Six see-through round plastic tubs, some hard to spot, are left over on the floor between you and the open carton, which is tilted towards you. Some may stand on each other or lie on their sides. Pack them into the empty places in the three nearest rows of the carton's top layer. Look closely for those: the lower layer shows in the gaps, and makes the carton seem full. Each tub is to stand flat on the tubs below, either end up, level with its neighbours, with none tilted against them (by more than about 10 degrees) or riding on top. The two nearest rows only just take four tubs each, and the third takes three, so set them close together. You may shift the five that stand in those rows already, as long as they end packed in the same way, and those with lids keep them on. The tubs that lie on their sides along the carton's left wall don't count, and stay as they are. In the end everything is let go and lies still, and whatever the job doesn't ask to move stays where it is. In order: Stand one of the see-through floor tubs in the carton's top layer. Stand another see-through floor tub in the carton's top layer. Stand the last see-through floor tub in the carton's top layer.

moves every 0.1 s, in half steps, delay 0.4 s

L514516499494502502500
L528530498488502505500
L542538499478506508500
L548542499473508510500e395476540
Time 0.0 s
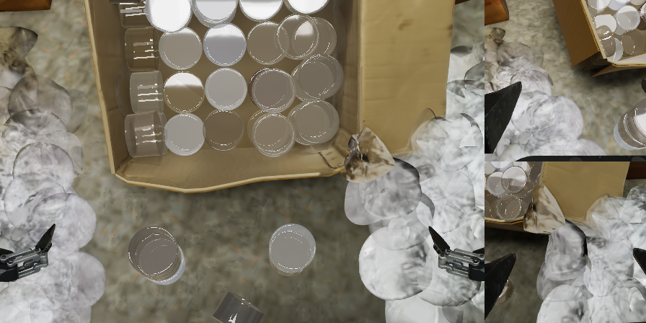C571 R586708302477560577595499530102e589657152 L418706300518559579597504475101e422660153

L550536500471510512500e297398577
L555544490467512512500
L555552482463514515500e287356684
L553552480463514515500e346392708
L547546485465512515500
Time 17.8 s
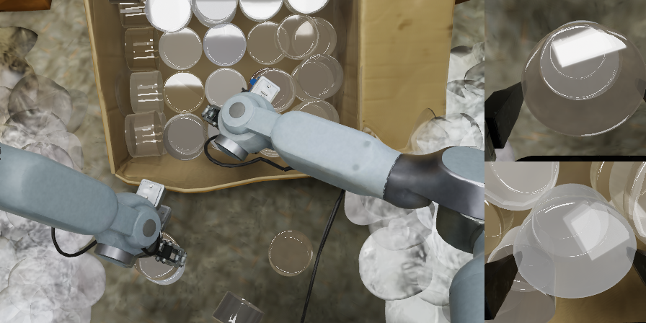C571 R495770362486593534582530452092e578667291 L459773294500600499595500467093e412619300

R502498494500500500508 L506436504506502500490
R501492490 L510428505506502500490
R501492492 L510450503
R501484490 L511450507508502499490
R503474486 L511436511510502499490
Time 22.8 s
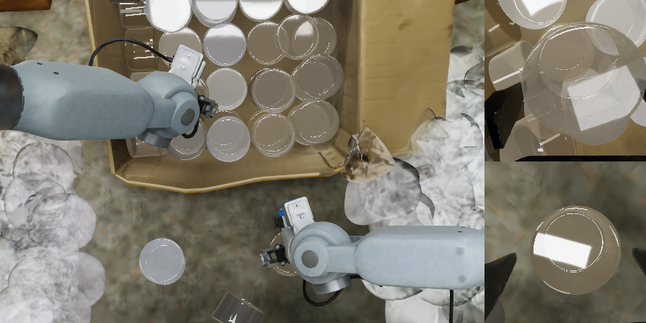C571 R526782301491598520594501533101e611662274 L474744370499588548591521463093e422609304

L502500500
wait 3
R504514500 L502506502
R506528502 L500512506
R506538502 L501518512
R502538502 L499522514
R502532502 L489530517500500504490
R502526502 L477536520498498504490
R502516502500500500475 L474540522498496504490e506536502
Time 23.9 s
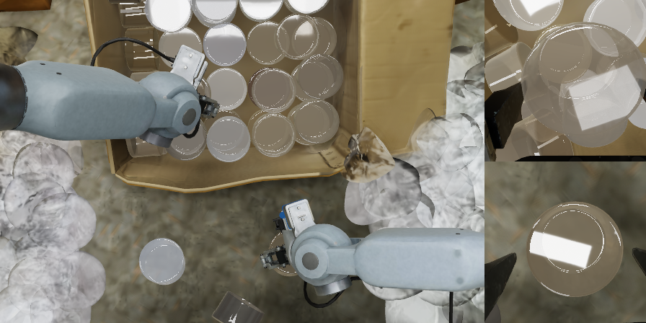C571 R526786301491598520594502533101e611663273 L475746371500588548591520463093e423611305

R500508500500500500475e499508492 L472540524498496506490
R500502502500500500481 L485534519
R500502502500500500484 L495526518498498504490
R500488502500500500484 L495522514
R500472502502500500484 L497518512
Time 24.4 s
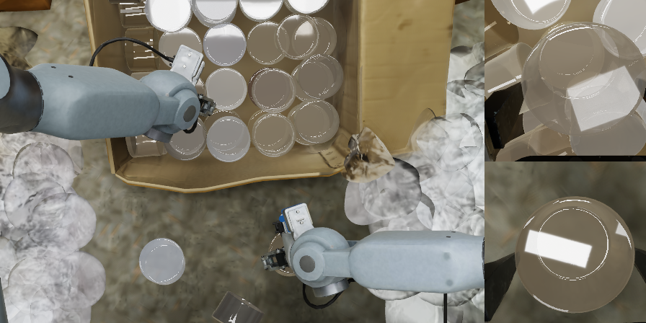C571 R526791301491598520594502533092e609665273 L471754375497589546590523464093e425617306

R498460504 L494510506500498500514
R494456504 L496504504502500500509
R492440507504496500490 L498494498500500500508
R491428509506494500490 L497490492
R488446507e515492491 L496490494
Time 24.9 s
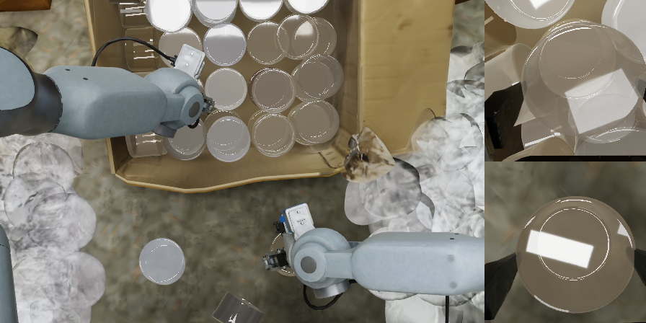C571 R527787300492598521594501533092e611664272 L470759378495589546590524464093e428622307

R488446507506496500490e515496487 L495484492
R490436505508494499490 L497478488
R484428505508492501490 L497474486
R485426513508492499490 L498472474
R483424515510492499490 L495468460
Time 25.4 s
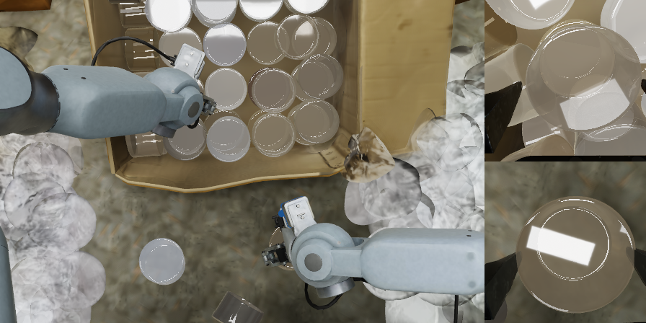C571 R526774301493597524593498535092e614660272 L471757377495589546590524464101e427620306

R483426515510492499490 L497468456
R483430515510492499490 L496476444496502500500
R481430519510492499490 L493480432494502500500
R481430521510492499490 L490484422492502501500
R485454515506494502490 L494490450e471492488
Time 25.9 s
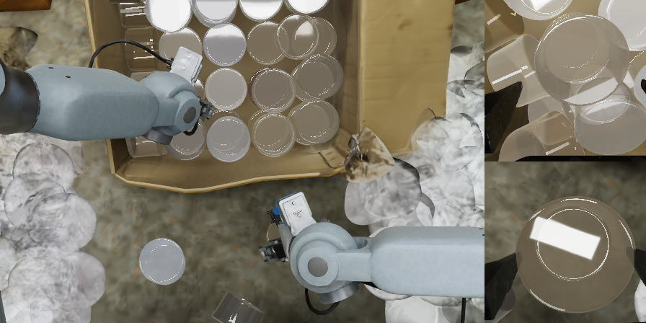C571 R523756303492595530591494541092e616657273 L470750371495589546590524464101e423614305

R481456519506494502490 L494490450494502500500e471494486
R482448525508492499490 L496488438492504499500
R476436534512492499490 L497486424488506499500
R483458521508494499490e488464535 L495490452492502501500
R480464530506494500490e483458541 L494490450494502500500
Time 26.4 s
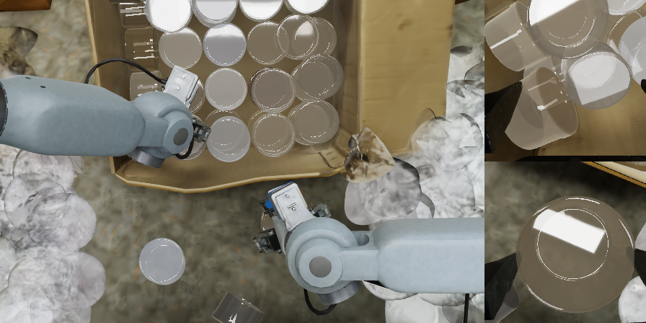C571 R520743306492593535589491546092e616652276 L469746357495591542590522461101e416609302

R479460544508492497490 L493488436492504501500
R474454556512492499490 L492486422488504501500
R485470537508496499490 L495490452492502501500
R483482541506496500490e480460533 L495492452492502501500
R478488556508494497490e473454542 L491492436490504501500
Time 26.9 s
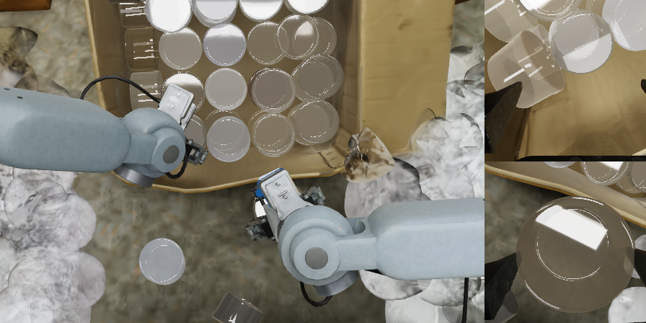C571 R515732314490591541585487550092e613646283 L468743341498594535588518456101e411605299

R477482574512494497490 L492492422488506501500e473496482
R487490547508496497490 L494496450492502501500e479500487
R487498547508496497490 L497502452492502501500
R478504560508492497490e472474528 L494508438488504501500
R477508572510492497490e468470530 L488514423484506501500
